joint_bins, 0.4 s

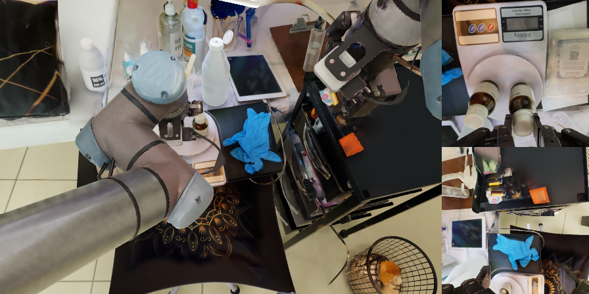R joints 77 -115 108 -97 -85 -106, 401 -237 360, 25 5 -97, -97 -7 -25, 87. L joints 41 -84 120 -143 -71 -46, 512 47 144, 43 0 -90, 0 100 0, 29. Camera 73 -1 752, 49 -8 -87, -9 -100 4

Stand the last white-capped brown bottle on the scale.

128 128 128 128 128 128 255 128 127 127 131 129 128 133
